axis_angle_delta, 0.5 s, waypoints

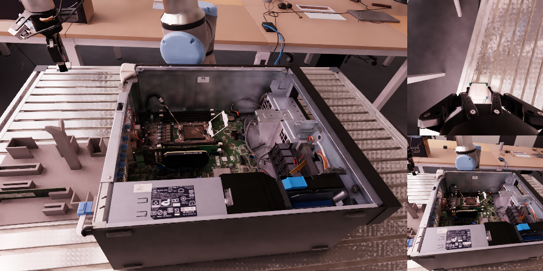R -8 -452 41, 0 0 -100, 97 26 0, 52. Camera 770 -91 483, -69 13 -72, 11 99 7

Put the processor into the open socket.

position: 6.2 7.8 15.9; rotation: 0.00 0.00 1.00 24.6; gripper: 1.2
